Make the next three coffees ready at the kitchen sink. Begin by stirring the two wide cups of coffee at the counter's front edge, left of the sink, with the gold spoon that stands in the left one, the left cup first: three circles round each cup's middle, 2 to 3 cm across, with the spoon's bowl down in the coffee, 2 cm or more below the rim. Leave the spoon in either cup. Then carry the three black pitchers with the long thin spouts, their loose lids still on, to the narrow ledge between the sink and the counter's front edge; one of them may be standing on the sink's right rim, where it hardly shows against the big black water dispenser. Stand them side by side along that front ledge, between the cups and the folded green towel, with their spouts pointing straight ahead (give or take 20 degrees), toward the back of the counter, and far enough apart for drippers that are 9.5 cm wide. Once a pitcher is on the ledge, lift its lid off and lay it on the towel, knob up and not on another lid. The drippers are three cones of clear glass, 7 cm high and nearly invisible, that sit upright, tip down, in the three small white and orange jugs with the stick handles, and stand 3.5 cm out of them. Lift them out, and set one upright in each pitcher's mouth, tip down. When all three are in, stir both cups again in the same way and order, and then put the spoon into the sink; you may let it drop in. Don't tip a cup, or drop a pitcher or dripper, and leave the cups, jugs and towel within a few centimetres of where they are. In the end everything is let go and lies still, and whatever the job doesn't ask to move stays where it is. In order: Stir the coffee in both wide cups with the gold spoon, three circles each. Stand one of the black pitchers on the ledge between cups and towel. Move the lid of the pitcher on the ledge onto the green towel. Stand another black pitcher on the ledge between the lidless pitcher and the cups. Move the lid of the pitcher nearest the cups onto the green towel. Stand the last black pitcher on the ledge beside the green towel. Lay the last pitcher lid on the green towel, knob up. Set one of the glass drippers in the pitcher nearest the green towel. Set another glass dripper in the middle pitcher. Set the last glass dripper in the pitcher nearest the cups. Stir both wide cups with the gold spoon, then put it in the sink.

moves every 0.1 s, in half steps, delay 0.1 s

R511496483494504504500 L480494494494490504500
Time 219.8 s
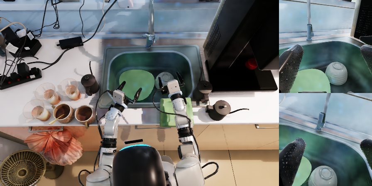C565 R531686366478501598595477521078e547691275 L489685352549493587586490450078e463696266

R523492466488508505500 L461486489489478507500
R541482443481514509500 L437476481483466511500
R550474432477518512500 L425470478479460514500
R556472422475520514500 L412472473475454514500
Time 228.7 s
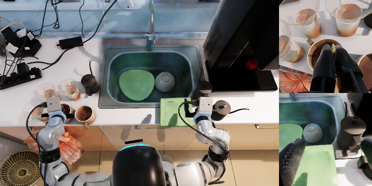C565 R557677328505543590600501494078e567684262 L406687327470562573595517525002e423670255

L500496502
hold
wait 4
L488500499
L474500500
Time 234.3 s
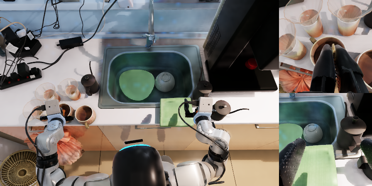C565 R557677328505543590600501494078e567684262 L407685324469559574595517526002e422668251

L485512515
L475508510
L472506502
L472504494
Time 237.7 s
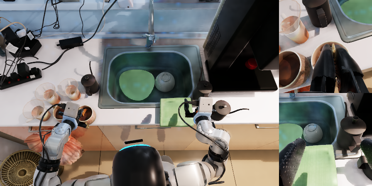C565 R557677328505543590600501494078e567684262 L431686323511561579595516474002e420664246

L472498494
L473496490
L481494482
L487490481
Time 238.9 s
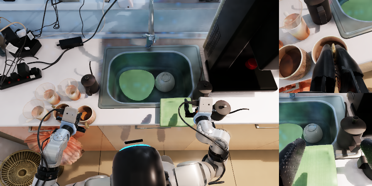C565 R557677328505543590600501494078e567684262 L431685319510559580595518475002e421665241

L504510520
L492512519
L483510515
L475506512
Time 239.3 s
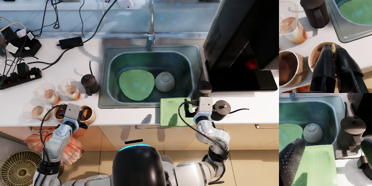C565 R557677328505543590600501494078e567684262 L433686322512560579595516474002e420665245

L472502504
L472500498
L477500488
L479494484
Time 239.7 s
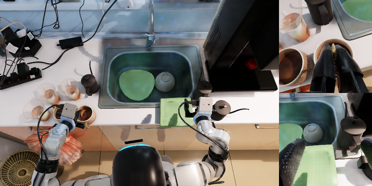C565 R557677328505543590600501494078e567684262 L429687322512561578595515474002e420663244

L489492481
L500488480
L511488483
L519492483
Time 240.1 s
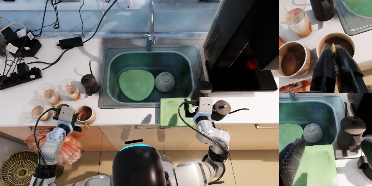C565 R557677328505543590600501494078e567684262 L427687319511561579595516475002e420663240

L525494492
L526498498
L523500508
L523504514
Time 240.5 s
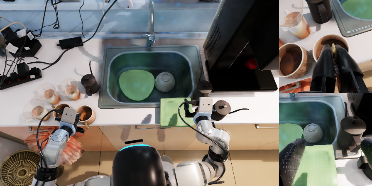C565 R557677328505543590600501494078e567684262 L430685318510559580595517475002e421664240

L515508517
L505510518
L491512517
L482508519
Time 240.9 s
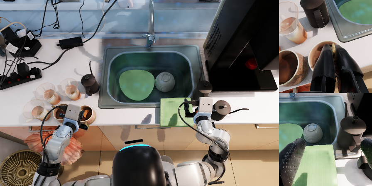C565 R557677328505543590600501494078e567684262 L433685322511559580595516474002e420664244

L477506512
L471504506
L472502494
L475500488
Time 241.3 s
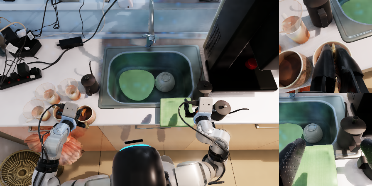C565 R557677328505543590600501494078e567684262 L430687323512561579595515474002e420663245

L483494483
L487490481
L500490480
L509488483
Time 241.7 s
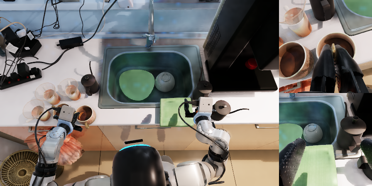C565 R557677328505543590600501494078e567684262 L427688319511562578596515475002e420663241

L519490487
L525494490
L526498500
L526500506
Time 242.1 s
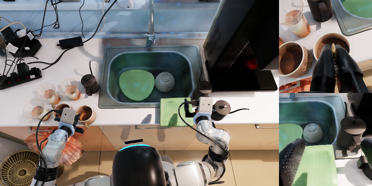C565 R557677328505543590600501494078e567684262 L430686318510560580595517475002e421664240

L519502516
L515508517
L502510520
L492510519
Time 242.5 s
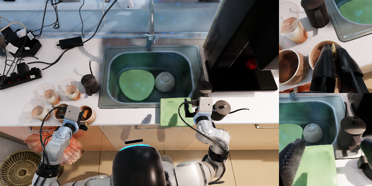C565 R557677328505543590600501494078e567684262 L433685321511559580595517474002e420664243

L483510515
L477506512
L472504504
L472500498
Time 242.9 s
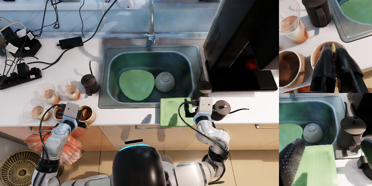C565 R557677328505543590600501494078e567684262 L431686323512560579595516474002e420663245

L475498488
L479492484
L491478489
L500464498
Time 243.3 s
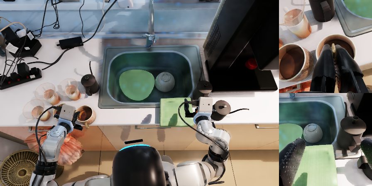C565 R557677328505543590600501494078e567684262 L427687321511561579596516475002e420661243

L514432499
L520406498
L506410496500494494498e498460524
L487434493499488486498e499472516
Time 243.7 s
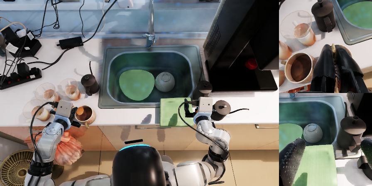C565 R557677328505543590600501494078e567684262 L429673321510559580595518474002e419657244

L440470493500472472498
L406492493503460462498
L382498495510452455498
L368498496512448455498
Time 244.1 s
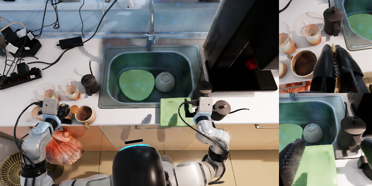C565 R557677328505543590600501494078e567684262 L419668321506556582600502491002e419656245

L378506494512448455498
L390518493512448455498
L425544488512450455498
L451560482512450455498
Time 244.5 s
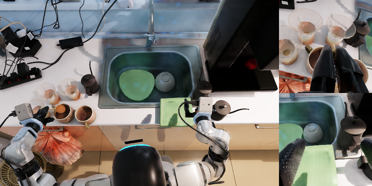C565 R557677328505543590600501494078e567684262 L398672319493551586594474523002e420661246

L477572480514452453498
L483568481513450457498
L491556485515450459498
L495544490515450459498
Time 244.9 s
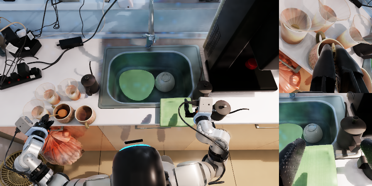C565 R557677328505543590600501494078e567684262 L393687316480550584570447548002e425677246

L503534492515452461498
L506530496513456461498
L506518498510464471498
L504516500506474478498e538528531
